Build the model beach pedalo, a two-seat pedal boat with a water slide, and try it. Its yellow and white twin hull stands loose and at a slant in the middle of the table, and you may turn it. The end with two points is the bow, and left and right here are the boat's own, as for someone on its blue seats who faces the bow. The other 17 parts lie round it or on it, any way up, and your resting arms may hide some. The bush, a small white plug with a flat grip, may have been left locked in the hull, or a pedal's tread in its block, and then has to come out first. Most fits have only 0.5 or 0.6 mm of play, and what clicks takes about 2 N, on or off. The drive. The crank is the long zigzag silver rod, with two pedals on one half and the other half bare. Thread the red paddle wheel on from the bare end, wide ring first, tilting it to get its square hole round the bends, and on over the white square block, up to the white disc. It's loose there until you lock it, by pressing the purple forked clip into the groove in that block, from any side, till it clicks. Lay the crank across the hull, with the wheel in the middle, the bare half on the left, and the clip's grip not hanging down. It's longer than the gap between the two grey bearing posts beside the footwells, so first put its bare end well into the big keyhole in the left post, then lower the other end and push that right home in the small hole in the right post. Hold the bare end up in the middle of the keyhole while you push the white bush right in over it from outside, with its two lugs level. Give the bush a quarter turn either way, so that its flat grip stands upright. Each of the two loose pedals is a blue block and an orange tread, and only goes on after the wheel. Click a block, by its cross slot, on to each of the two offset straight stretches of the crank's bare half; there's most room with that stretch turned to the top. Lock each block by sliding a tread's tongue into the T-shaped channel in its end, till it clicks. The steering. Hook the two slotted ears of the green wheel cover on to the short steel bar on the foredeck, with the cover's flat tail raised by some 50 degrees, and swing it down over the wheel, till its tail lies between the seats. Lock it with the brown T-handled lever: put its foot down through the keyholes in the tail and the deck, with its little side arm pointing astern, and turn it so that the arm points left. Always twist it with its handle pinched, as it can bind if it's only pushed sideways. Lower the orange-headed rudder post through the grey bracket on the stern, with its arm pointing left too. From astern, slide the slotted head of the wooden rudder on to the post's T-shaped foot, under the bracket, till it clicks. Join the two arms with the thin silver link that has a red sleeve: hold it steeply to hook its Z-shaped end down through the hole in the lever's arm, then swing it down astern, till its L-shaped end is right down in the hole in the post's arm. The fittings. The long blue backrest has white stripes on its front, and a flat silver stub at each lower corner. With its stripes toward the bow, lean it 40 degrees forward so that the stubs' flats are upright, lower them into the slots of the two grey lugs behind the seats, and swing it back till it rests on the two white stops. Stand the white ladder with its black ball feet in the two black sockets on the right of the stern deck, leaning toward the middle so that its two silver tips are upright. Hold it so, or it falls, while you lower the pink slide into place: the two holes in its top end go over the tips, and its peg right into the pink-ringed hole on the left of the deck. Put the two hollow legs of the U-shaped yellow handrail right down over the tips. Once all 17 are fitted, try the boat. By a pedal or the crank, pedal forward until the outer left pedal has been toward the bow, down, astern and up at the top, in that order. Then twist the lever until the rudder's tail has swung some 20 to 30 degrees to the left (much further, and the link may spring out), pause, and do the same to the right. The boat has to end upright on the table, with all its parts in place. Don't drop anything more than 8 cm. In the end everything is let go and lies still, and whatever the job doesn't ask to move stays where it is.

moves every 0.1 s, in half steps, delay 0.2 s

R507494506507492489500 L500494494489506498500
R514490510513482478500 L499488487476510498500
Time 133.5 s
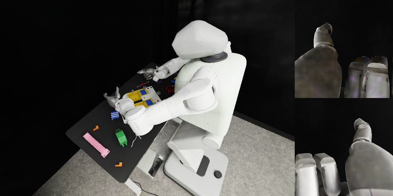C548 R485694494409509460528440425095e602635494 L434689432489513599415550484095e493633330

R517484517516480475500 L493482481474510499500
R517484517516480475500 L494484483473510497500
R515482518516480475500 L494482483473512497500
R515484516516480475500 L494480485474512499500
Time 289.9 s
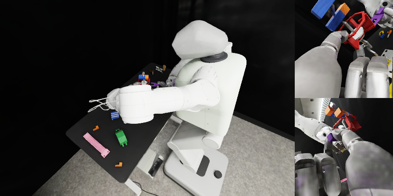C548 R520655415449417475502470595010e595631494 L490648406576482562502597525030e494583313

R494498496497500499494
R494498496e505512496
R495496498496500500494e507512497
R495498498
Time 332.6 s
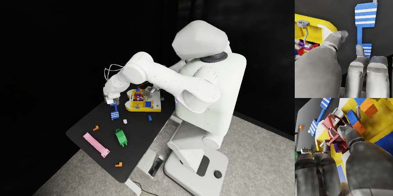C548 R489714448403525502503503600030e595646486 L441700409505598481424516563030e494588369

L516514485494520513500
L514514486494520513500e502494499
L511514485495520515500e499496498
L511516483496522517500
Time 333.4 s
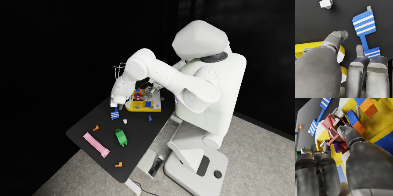C548 R489714448403525502503503600030e595646486 L446705402479595476443508582030e496586372

L511514485498520511500e494504489
L512516481499520513500
L513516484498520511500
L514514486497522510500
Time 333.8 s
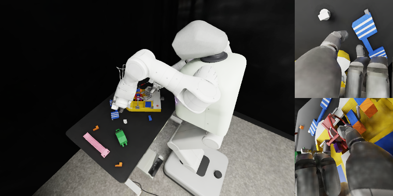C548 R489714448403525502503503600030e595646486 L448708399466592479456505590030e496587372

L516514485499522509500e492508490
L518516485499522509500e489508483
L518516480498520507500
L520514484500518504500
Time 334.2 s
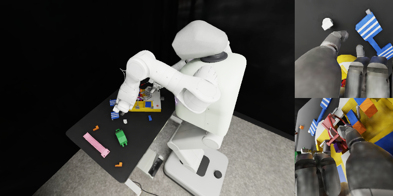C548 R489714448403525502503503600030e595646486 L451711396456589484471503596030e496589374

L519512488501516504500
L517510489501514502500e486504473
L515508490499512503500e481500462
L508506488501508502500
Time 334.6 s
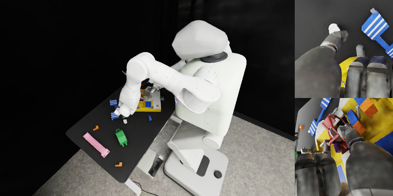C548 R489714448403525502503503600030e595646486 L455714393452587490484503599030e495591373

L512506491502506499500
L514506492500506500500
L512504493500506500500e487500471
L511504494500506500500e483500461
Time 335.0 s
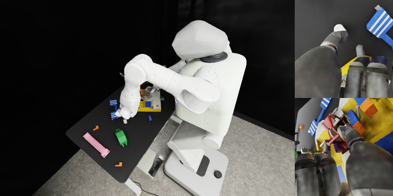C548 R489714448403525502503503600030e595646486 L457715391451587493489502599030e493591368

L507504491
L509504495502504499500
L507502495
L507502495500504500500e489500470
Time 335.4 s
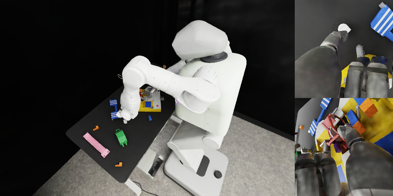C548 R489714448403525502503503600030e595646486 L459716390451587495492502600030e491591364

L507502495e488502462
L504502494500502500500
L505502496
L505502496502502499500
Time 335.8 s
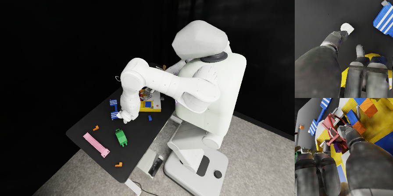C548 R489714448403525502503503600030e595646486 L461717389451587496495502600030e489592360

L505504496501504497500e491504465
L507504497e488504457
L504502494500502500500
L507502495
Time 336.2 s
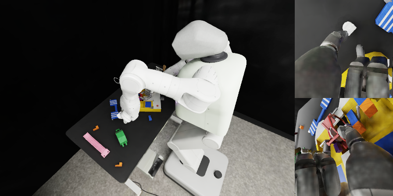C548 R489714448403525502503503600030e595646486 L462717389451587497497501600030e488592356

L505502496e493504471
L505502496500502500500e492506462
L502502495
hold
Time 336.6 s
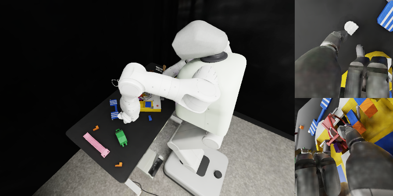C548 R489714448403525502503503600030e595646486 L463717388451587498499501600030e487593352

hold
hold
hold
L497508499500500500488
L495514498503500501488
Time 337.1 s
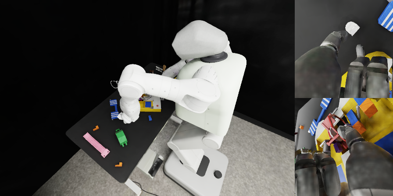C548 R489714448403525502503503600030e595646486 L463718388451587498499501600030e487594350

L495514498503498501495
L495512498e496518472
L493510498e494518466
L492510495503498501500
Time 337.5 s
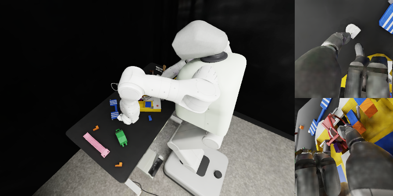C548 R489714448403525502503503600030e595646486 L462720388450587499498500600019e487596349

L495510498
L497508497
L497508499502498499500
L496506500e497512482
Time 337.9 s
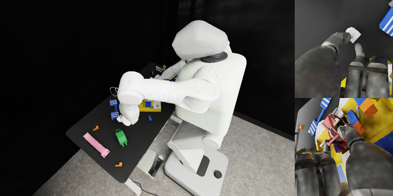C548 R489714448403525502503503600030e595646486 L461722387450587500498499600019e486599345

L497506499e499512479
L497506497
L497506499
L498504501
